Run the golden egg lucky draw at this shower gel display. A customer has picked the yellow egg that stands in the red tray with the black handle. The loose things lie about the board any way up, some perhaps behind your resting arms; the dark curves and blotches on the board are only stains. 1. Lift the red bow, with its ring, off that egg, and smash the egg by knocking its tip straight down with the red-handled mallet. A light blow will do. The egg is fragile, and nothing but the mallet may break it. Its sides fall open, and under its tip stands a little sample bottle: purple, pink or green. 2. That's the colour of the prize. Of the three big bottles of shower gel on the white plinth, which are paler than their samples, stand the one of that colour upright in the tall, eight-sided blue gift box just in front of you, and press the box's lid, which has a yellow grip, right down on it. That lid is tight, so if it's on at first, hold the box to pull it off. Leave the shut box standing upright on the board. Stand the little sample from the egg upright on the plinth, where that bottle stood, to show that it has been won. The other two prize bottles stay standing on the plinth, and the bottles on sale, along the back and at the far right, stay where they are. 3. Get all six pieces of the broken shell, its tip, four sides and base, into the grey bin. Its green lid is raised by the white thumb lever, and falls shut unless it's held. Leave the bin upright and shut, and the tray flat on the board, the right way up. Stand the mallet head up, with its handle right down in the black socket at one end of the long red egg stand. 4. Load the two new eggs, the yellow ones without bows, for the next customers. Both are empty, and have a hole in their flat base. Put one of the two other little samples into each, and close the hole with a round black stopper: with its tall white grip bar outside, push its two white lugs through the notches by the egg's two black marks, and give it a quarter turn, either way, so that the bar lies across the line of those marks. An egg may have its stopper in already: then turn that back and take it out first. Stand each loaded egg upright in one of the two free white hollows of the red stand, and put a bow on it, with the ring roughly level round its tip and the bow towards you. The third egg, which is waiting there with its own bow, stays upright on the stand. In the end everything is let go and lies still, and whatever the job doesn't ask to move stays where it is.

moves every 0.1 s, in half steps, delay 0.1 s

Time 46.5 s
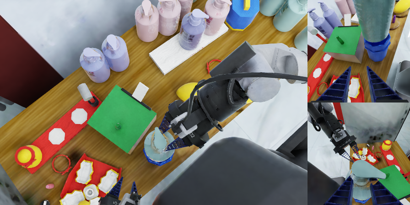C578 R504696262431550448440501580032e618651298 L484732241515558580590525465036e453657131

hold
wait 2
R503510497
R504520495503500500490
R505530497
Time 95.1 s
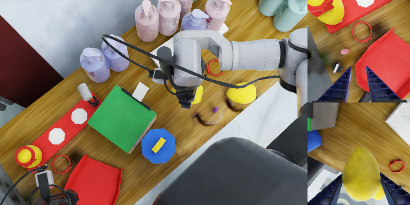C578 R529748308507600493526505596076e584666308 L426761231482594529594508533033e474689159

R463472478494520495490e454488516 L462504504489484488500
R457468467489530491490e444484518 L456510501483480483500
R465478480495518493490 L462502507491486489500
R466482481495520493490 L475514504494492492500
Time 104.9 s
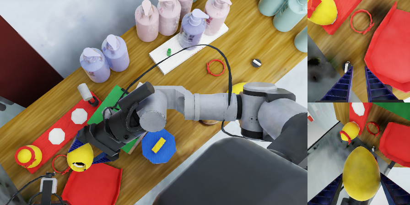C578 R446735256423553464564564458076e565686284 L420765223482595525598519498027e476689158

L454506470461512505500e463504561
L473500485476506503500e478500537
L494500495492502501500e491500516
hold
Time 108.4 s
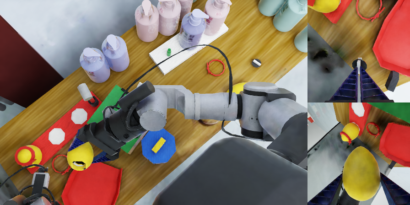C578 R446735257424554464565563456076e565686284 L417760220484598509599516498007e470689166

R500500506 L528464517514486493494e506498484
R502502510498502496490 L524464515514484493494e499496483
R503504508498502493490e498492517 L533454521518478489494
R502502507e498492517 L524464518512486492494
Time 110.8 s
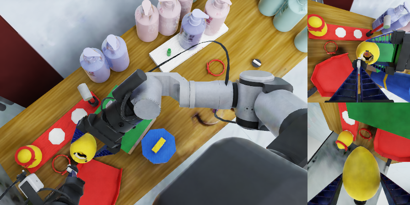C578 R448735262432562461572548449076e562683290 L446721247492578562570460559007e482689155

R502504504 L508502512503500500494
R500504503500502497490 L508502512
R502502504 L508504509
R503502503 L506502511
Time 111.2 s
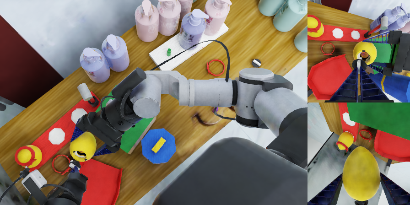C578 R448735263432563462572547448076e562682291 L447721250492577563570459559007e481689155

L505502510e488496495
L505502507e488496492
hold
hold
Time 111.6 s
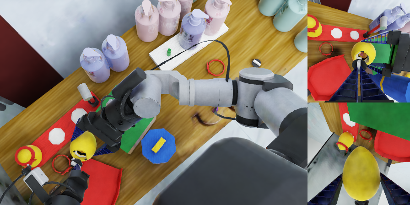C578 R448736263432563462572547448076e562682291 L448721251492577563570459559007e480689155

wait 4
L502512513
L503522521499498502494
L507522522
L507518519
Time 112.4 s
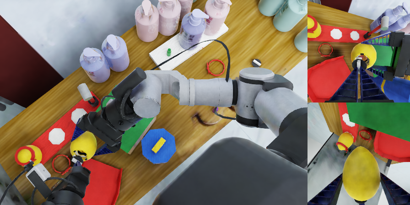C578 R448736263432563462572546449076e562682291 L448724254491578562570460560007e480689156

L504516517e486498504
L504512514e483498501
L502508507
L502506507
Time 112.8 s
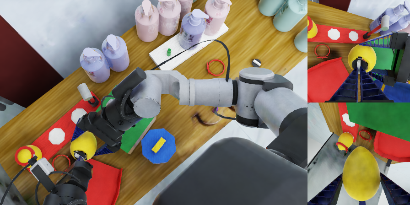C578 R448736263432563462572546449076e562682291 L449727257491577563569460560007e479689157

L502506507
L502508510
L502508510e489498504
L501508508e486498501
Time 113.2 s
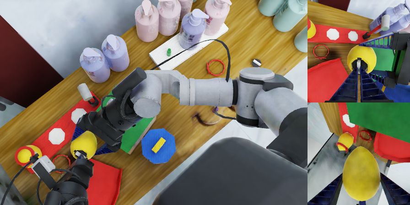C578 R449736264432563462572547449076e562682291 L449728258491577563569460560007e478690158

R498498496 L500506503
L500502503
hold
hold
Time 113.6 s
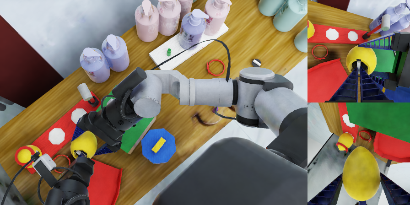C578 R449736264432563462572546449076e562682291 L449729259491578562569460560006e477689159

hold
L500500500498488487494
L500500500497478476494
L500500500498474472494
L499500502498472472494
L499500502498472472494e487500515
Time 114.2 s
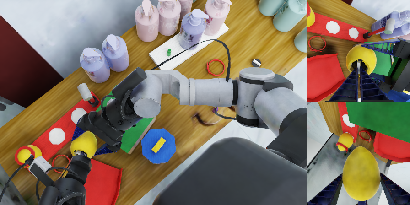C578 R449736264432563462572546449076e562682291 L450729259494580560552451570006e478691162

L497500500497474473494e479498508
L497500500497476473494
L497500500497474470494
L499500502497472470494
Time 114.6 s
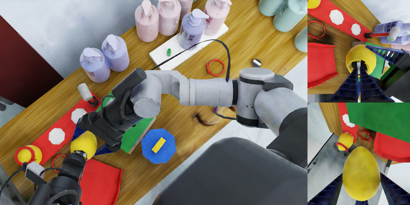C578 R449736264432563462572547449076e562682291 L450729259500582557527445579006e476691165

L499500502497472473494e485496502
L499500502498474472494e478494494
L499500502498476475494
L499500502497474473494
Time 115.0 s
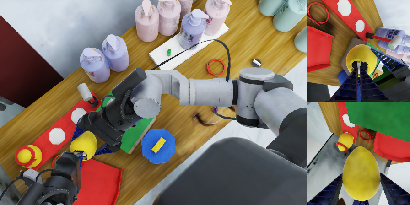C578 R449736264432563462572546448076e562682291 L450729259505583556499444583006e474691167

L499498502498472472494e489496501
L500500500498472472494e483494493
L500500500497474473494
L499500502498474472494
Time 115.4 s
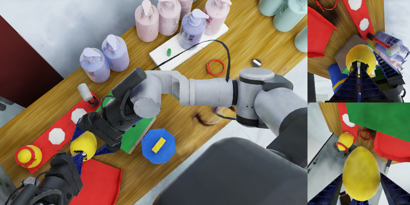C578 R449736264432563462572546448076e562682291 L450729259511582556472449581006e472690167

L500500503498474472494
L499500502498472472494e488496492
L499500502498472472494e483492485
L500502500498474472494
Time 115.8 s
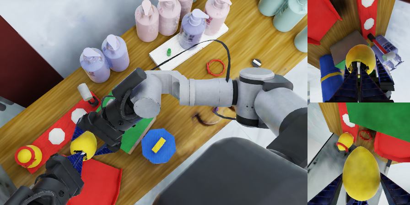C578 R448736264432563462572546448076e562682291 L449729259516581557449458575006e472691168

L500502500498474472494
L500502500499484483514
L500502500500496494505e495498493
Le491496492
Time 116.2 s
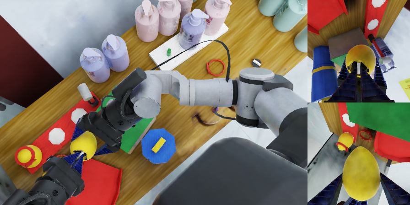C578 R448736264432563462572546448076e562682291 L450729259521579558432469566011e472690168

hold
hold
hold
hold
L498468469500500500513
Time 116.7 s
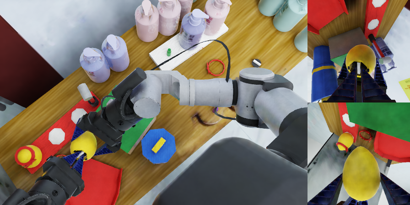C578 R448736264432563462572546448076e562682291 L449729259521579558432469566011e471690166

L494436434500500500513
R501504508 L490454448500498503508
R502506510 L495488482e494492479
R502506510 Le492496491
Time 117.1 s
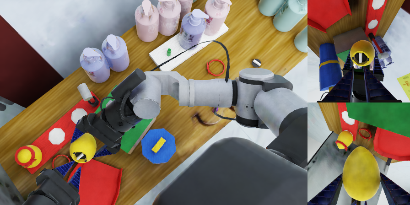C578 R448735262432563461572546449076e562682291 L448721251520578559431469566023e470688161

R502506510
R502506510
R502504510
R501504508
R502504507
R502502507
R502502507
R500502506
R500502506
R500502506
R500502506
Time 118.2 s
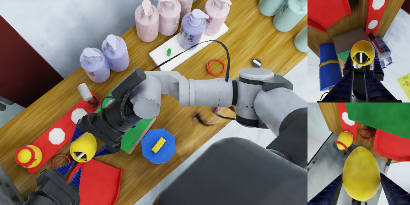C578 R449736263432563462572546449076e561682291 L449721251520579559431469566023e470688160

R500502506
R500502506
R502502504
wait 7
R501482517484494497490 L503496503505504512509
R505464534468488494490 L505494507511508523509
R503458554464490492490 L509492511513510527513
R506460551464490492490 L511494509513508527509
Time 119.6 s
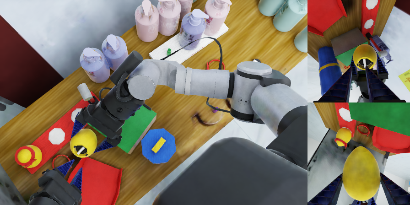C578 R450731267437558449576537447076e557678294 L449721252514578562438458566032e473688157

R504458544463490494490 L512492511515508529513
R503460540466490494490 L512494508513508525509
R500476527478494494490 L508494507508506515505
R498490511465520467490 L506496505508506518508
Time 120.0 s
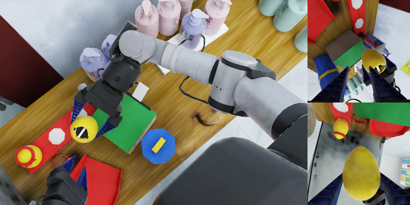C578 R451723275443547432582521447076e546672297 L451719253504573568451442565046e480688153

R501498498448540438490 L505492510514508526508
R503500497443544431490 L511494509516508527513e535488467
R501500496445542433490 L511494509513508527509e530486465
R502500494445542433490 L513494506512510529512
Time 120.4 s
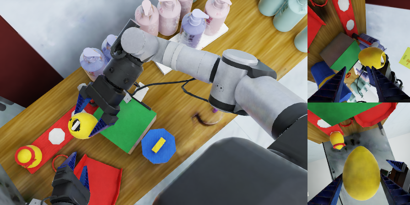C578 R451722276444545431560466428076e547672298 L451718255494567574466429561059e486686148

R504498495443544431490 L512492508513508527508
R504498495443544431490 L510494506513508527513
R502498494445544433490 L511492509513508527509
R501500493445544433490 L509494508513508527513
